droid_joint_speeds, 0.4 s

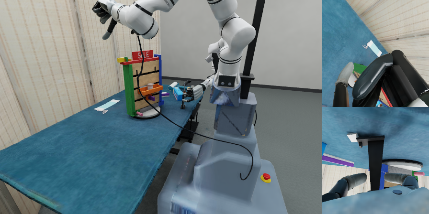R joints 21 -88 -6 -74 -135 69 -90, 257 -153 79, 86 10 -50, -17 98 -10, 32, tips -3 93 124, -15 120 151, -15 87 76, -34 79 72, -51 80 66. L joints -58 -27 9 -93 82 78 0, 500 292 507, 64 -28 -72, 47 -60 65, 85, tips 6 72 142, 17 148 151, 21 87 84, 37 78 73, 54 80 67. Camera 1 906 486, 34 -85 -40, -93 -37 -1

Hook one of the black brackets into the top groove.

[0.02, -0.02, 0.00, 0.03, 0.01, 0.00, 0.02, 1.00, 0.002, 0.007, -0.012, 0.000, -0.016, -0.005, 0.000, 0.000, 0.000, 0.000, 0.000, 0.000, 0.000, 0.000, 0.000, 0.00, 0.00, 0.00, 0.00, 0.00, 0.00, 0.00, 0.15, 0.000, 0.000, 0.000, 0.000, 0.000, 0.000, 0.000, 0.000, 0.000, 0.000, 0.000, 0.000, 0.000, 0.000, 0.000]
